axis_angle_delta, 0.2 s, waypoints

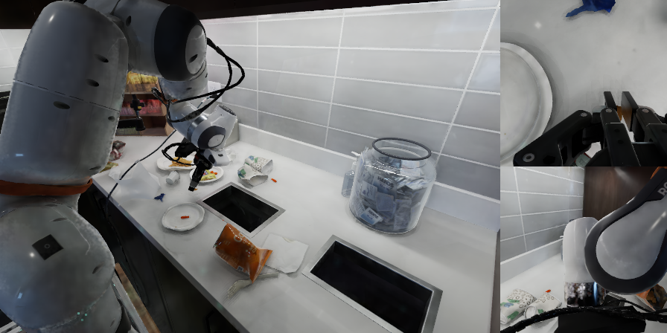R 429 377 39, -32 33 -89, 71 70 0, 14. Camera 43 -365 569, 60 64 -48, 72 -69 -2

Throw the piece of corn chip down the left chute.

position: -0.1 0.2 0.0; rotation: -0.56 0.41 -0.72 0.5
